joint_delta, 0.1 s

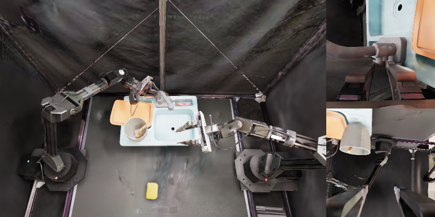R joints -22 -24 34 -128 -32 -64, 73 -66 311, -9 89 -45, -99 -12 -5, 40. L joints 55 29 -5 113 -59 1, 351 13 156, -15 -85 -50, -2 51 -86, 17. Camera -174 3 1055, 44 -1 -90, 1 -100 1

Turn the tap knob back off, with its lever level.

R500500500500500500501 L500500500500499500498
